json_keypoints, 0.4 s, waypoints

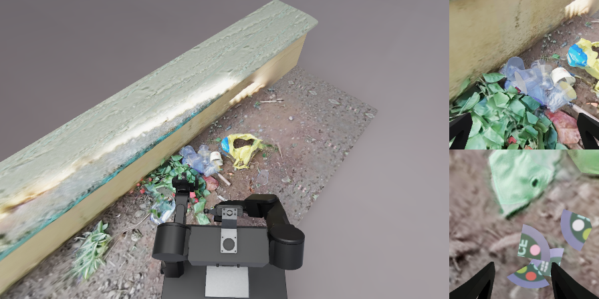R 292 58 54, -2 24 -97, 100 2 -1, 53. L 439 238 325, 92 1 -38, 0 -100 -4, 99. Camera -165 29 1596, 53 0 -85, 3 -100 2
{"right": {"points": [293.8, 29.3, 170.1, 255.5, 57.3, 54.0, 328.2, 58.8, 53.2]}, "left": {"points": [327.8, 236.8, 371.2, 438.5, 179.0, 322.8, 438.6, 297.9, 327.3]}}

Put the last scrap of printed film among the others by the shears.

{"right": {"points": [297.5, 28.3, 174.8, 259.7, 57.9, 58.7, 334.1, 58.5, 58.5]}}
